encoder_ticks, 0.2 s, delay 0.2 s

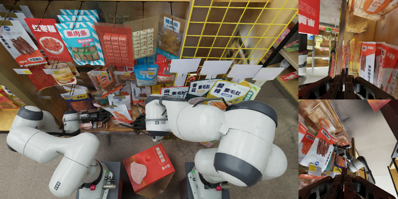R joints -5 -9 65 -154 145 157 32, 263 108 711, 25 70 -67, -94 34 0, 1. L joints -112 -84 148 -102 -30 112 -32, 436 270 470, 15 -99 -1, 98 15 -12, 3. Camera -152 18 1682, 51 -1 -86, 0 -100 1
1992,1949,2783,301,3697,3836,2413,1,776,1088,3731,884,1702,3317,1689,3

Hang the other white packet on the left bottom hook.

1992,1949,2783,301,3697,3836,2413,0,763,1055,3724,930,1704,3312,1687,0
